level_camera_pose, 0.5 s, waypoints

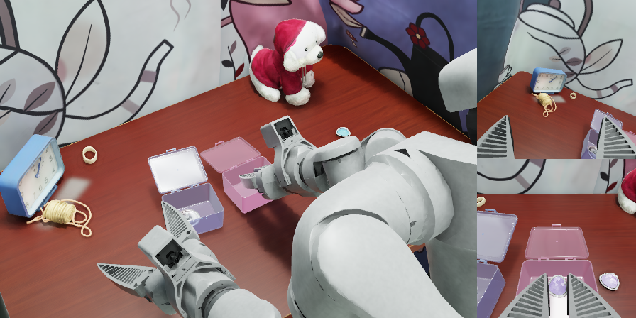R 26 962 995, -40 67 63, 84 0 54, 25. L -154 823 717, -54 35 76, 69 -33 64, 119. Base. Camera 1004, 0 68 74, 100 0 0
R506741499460567563584500554025 L461706429446535576569467564119 B500500500

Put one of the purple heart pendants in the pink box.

R506743499461568562584499554000
